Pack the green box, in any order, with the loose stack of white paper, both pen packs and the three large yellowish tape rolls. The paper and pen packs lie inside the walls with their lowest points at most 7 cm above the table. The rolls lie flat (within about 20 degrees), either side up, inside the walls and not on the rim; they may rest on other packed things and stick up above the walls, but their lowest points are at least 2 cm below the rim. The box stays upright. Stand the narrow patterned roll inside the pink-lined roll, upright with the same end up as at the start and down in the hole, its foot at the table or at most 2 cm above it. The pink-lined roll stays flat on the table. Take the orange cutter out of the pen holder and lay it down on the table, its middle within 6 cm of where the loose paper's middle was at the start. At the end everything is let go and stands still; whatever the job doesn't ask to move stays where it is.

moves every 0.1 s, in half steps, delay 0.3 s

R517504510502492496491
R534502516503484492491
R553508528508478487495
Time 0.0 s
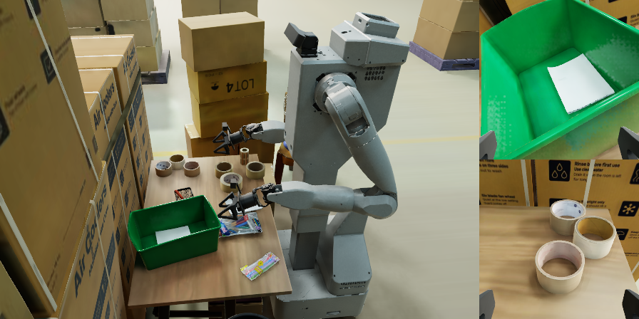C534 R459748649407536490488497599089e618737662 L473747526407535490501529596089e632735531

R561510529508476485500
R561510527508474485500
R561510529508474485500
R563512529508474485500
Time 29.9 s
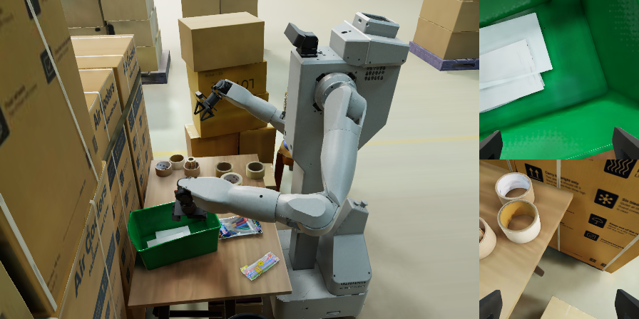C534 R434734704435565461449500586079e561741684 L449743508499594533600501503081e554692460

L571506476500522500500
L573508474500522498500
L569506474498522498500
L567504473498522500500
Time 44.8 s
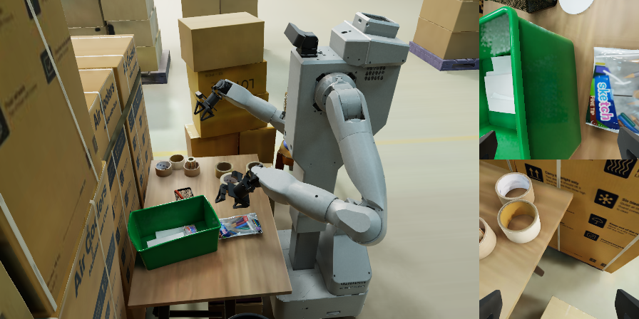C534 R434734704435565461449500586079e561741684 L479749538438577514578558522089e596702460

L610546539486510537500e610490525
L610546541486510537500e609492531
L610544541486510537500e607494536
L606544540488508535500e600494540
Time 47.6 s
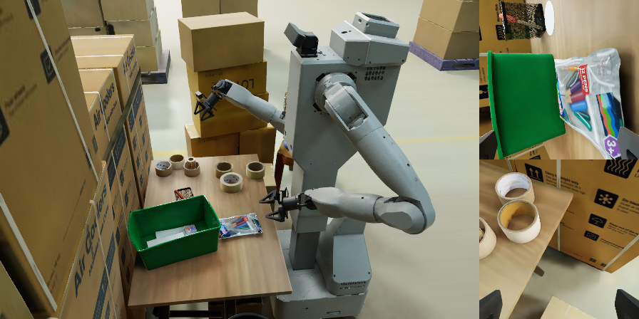C534 R434734704435565461449500586079e561741684 L519767551407535509534594496089e639701477

L494510501
L490508501
L490510501500500504500
L492508501
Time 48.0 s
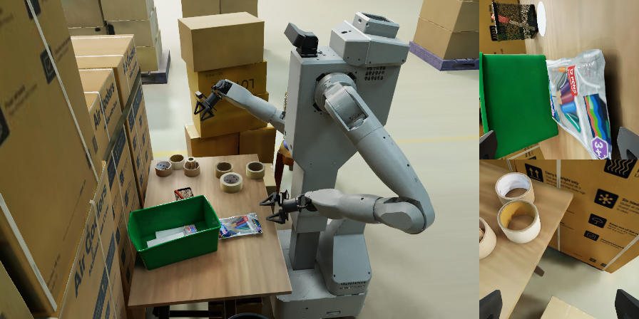C534 R434734704435565461449500586079e561741684 L519770551407536510536593496089e640702478

L494510499
L494510501e506510515
L494510501e506510517
L496510502
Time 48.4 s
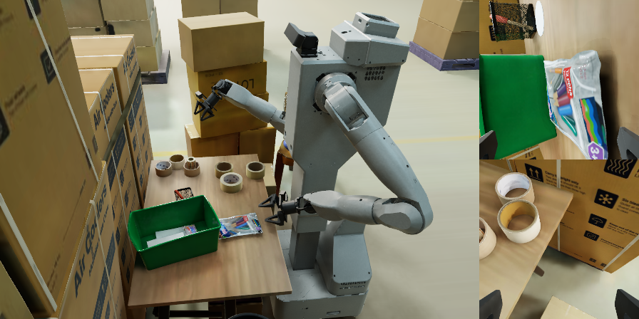C534 R434734704435565461449500586079e561741684 L518772551407535510535594496089e639704480

L496514500
L496512500
L496510500
L494510501
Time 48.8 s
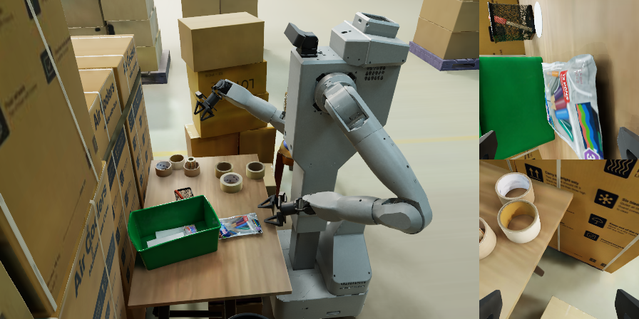C534 R434734704435565461449500586079e561741684 L518774551407534510534594496089e640706482

L494508499
L496512500
L496516500
L498518498
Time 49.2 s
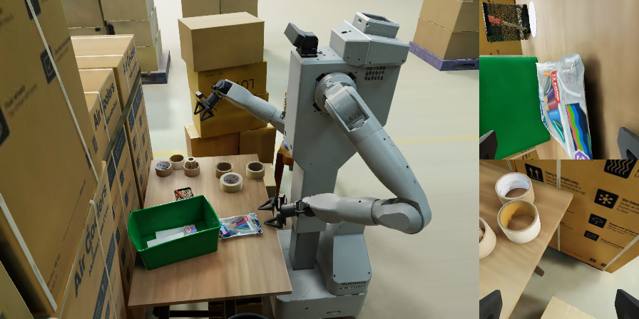C534 R434734704435565461449500586079e561741684 L517777551406534510534594496088e640707483

L500500500500500500500
hold
hold
hold
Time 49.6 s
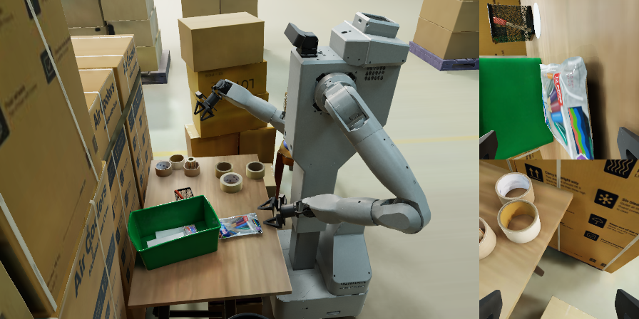C534 R434734704435565461449500586079e561741684 L517776552406531510531595496088e640707484

L498500500
L498496500
L490496501
L482498500
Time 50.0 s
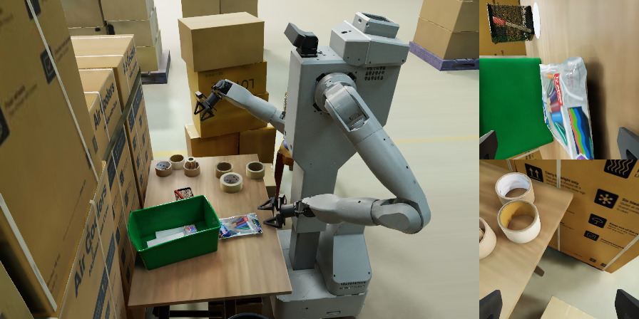C534 R434734704435565461449500586079e561741684 L517776552406532510531595496088e640708484

L472498501
L466496502
L465498504
L465498504
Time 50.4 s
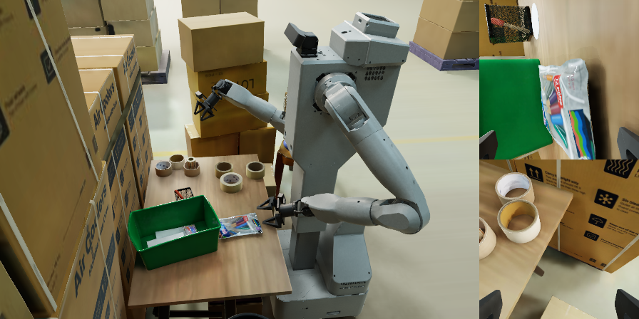C534 R434734704435565461449500586079e561741684 L515776552406533510533594496088e639708484

L467496504
L468498502
L478498501500500502460e496514514
L490498501500500502460e503508510
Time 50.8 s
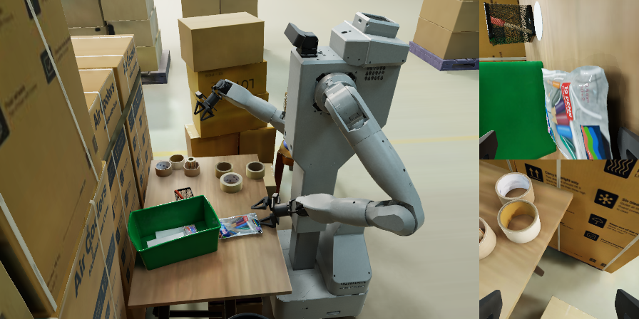C534 R434734704435565461449500586079e561741684 L509776553406533510533594496088e636711485

L496496502500500502460
L500498502500500502460
L500496500500500502462
L500496500500500502479
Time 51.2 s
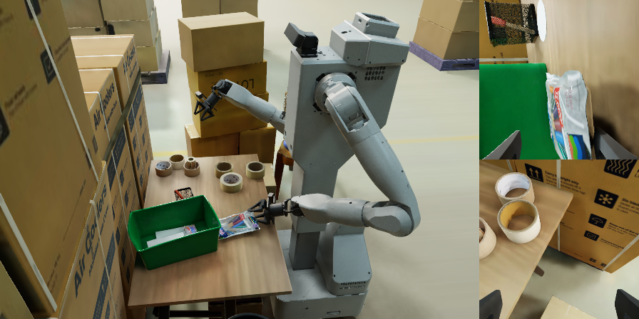C534 R434734704435565461449500586079e561741684 L505776553406532510532595496045e635714486

hold
L500498500500500502496
hold
L508454501
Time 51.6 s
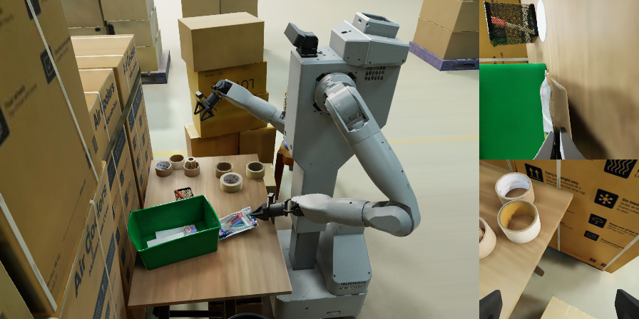C534 R434734704435565461449500586079e561741684 L505776553406532510532595496005e635714486

L516408500
L520382498499502492496
L519386494498500482496
L510430497499502488495e501466470
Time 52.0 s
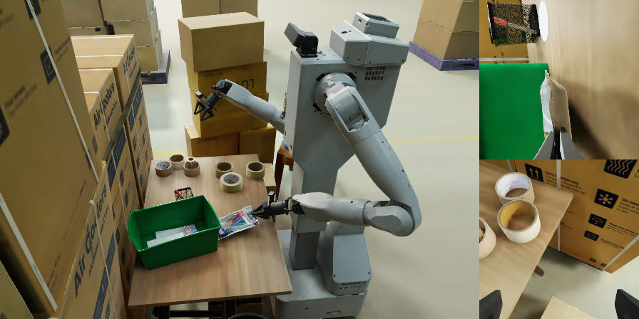C534 R434734704435565461449500586079e561741684 L506771553406533510532595496005e635712485

L502470500e508490497
L504506500
L508508503
hold
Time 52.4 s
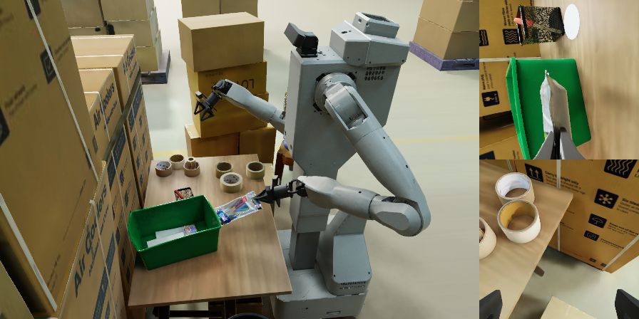C534 R434734704435565461449500586079e561741684 L509753552408539510539592495004e635703475

hold
hold
hold
hold
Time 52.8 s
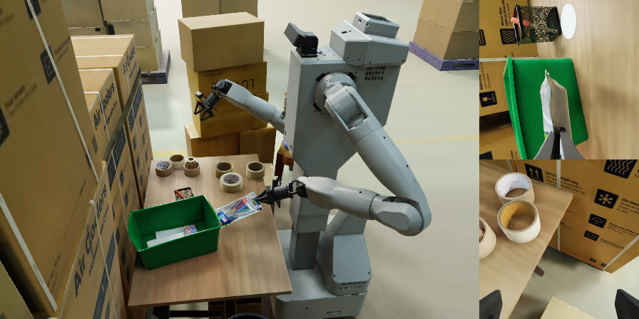C534 R434734704435565461449500586079e561741684 L510754553409540510540592495004e636703476

L500466500500498498496
L500432500501498494496
L490408499500498496496
L485412494498500496496e497494494
L477426491499500494496e499510508
L471432493500496496496
L466456494503498490496
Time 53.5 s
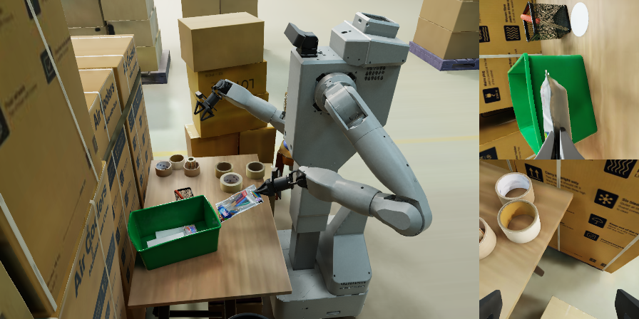C534 R434734704435565461449500586079e561741684 L509742552411545509545589496004e634701473

L448460482501498494496
L432468474500498498496e469550529
L432484478500498496496e469558539
L432494478503496492496
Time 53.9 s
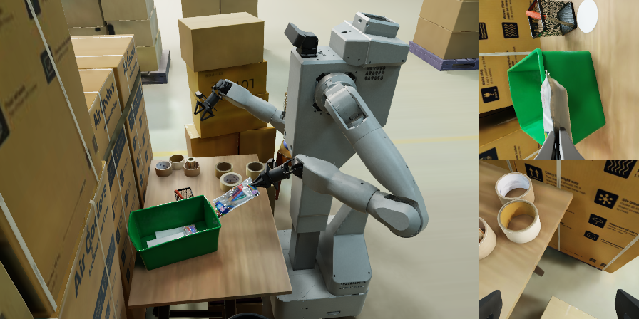C534 R434734704435565461449500586079e561741684 L506733551415552508552585497004e632703473

L434504478501498490496
L421488469498496498496e436542515
L425490471500496496496e435542519
L428494478503498492497
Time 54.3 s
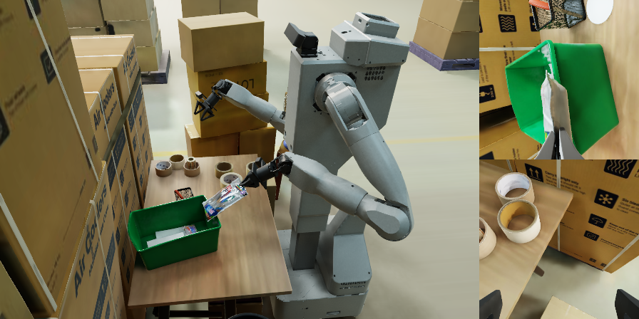C534 R434734704435565461449500586079e561741684 L492730546418557507557582498004e623713478

L428494478501498492497
L425490471498496496497
L427492474500498496497
L428496476501498492497
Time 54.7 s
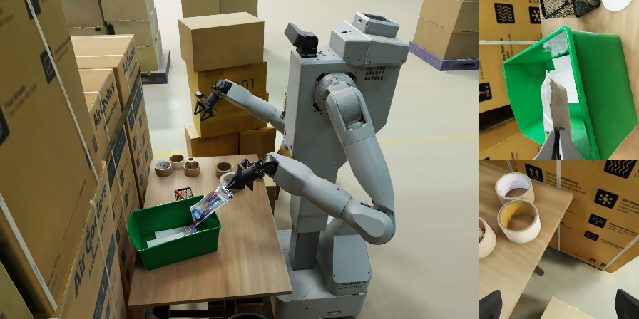C534 R434734704435565461449500586079e561741684 L478730540422562506562579500003e610720480

L429496474501498492497
L427492474501498494497
L429494474501496494497
L429492474501496492497
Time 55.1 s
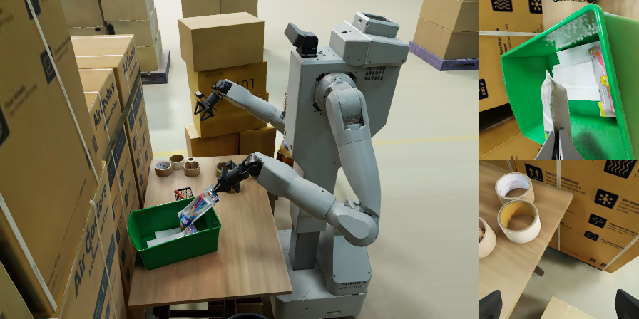C534 R434734704435565461449500586079e561741684 L465730535425566504566575501003e596723480

L428494478501498492497
L428494476501498494497
L429494474501498494497
L436502477501498492497
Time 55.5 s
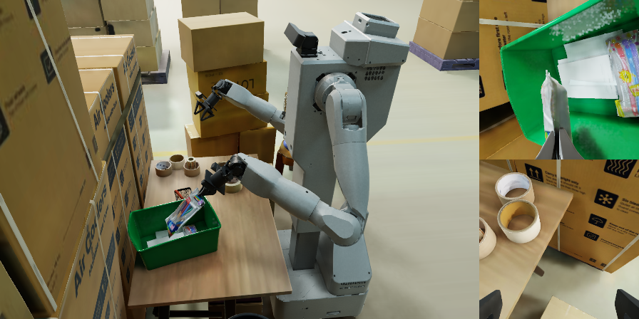C534 R434734704435565461449500586079e561741684 L451730529429571502571571503003e582724481

L442506479501498494497
L453518487501498494497
L461530490501500494497
L471542493501500494497
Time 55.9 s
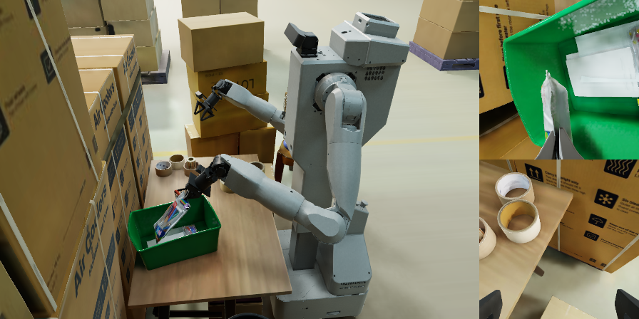C534 R434734704435565461449500586079e561741684 L438730524433574501574567504003e570724483

L479548494
L488554497
L496562500500500498497
L500564502
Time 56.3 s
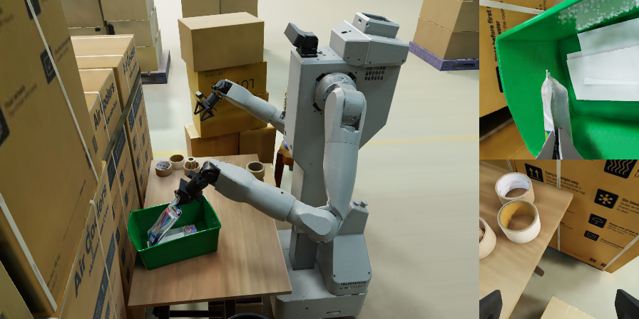C534 R434734704435565461449500586079e561741684 L432737521436577501577564505003e565724486

L504566502502500496497
L506562505
L506556505502500496497
L507548507505500494521
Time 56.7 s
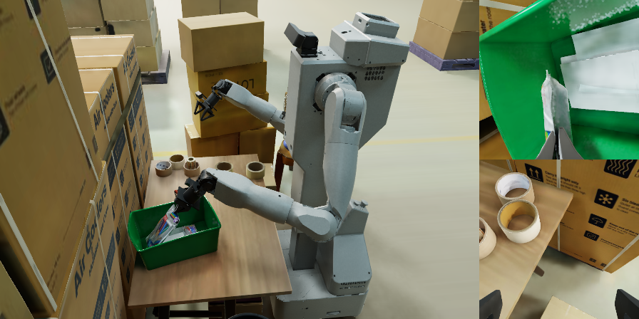C534 R434734704435565461449500586079e561741684 L429746521436576501576564505003e566727488

L509548507505500493521
L513550510507502491515
L515548510507502491500
L515546510507502491519
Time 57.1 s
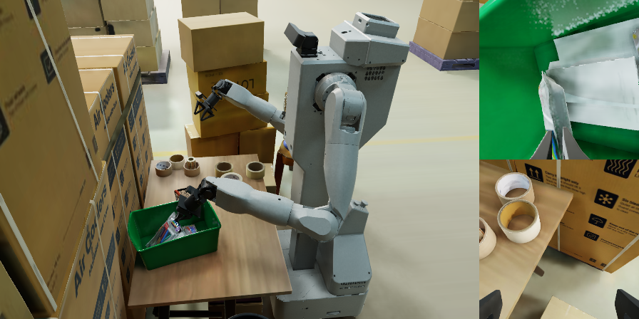C534 R434734704435565461449500586079e561741684 L430756522437577503577563506015e568729491

L513544510507500491519
L513538510507500489510
L513536510508502487500
L513532510506504485540
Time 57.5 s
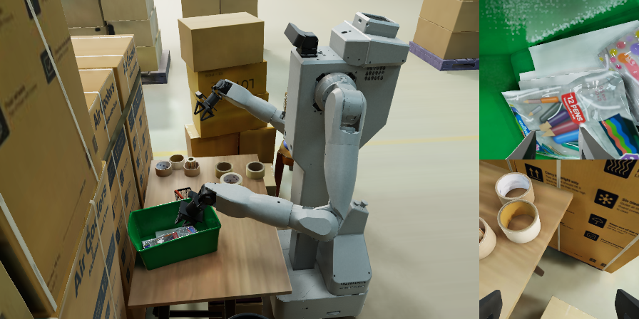C534 R434734704435565461449500586079e561741684 L432764523441581507581558508036e569730493

L511532507506502485540
L511520507504504480532
L507502507502504478513
L498492502501502488500
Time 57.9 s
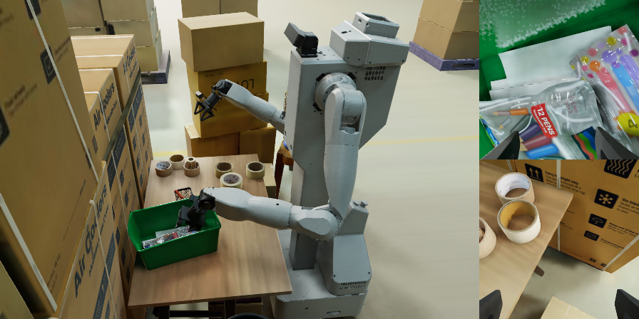C534 R434734704435565461449500586079e561741684 L435771524449585511586550510065e568731494

L494492499
L500472498
L502448500
L502422500
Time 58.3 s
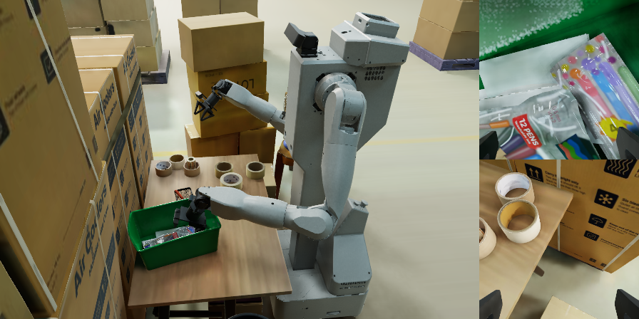C534 R434734704435565461449500586079e561741684 L436772526458590513591541509087e564730494

L500408496e480474465
L496396496e474470465
L495396491
L496412496
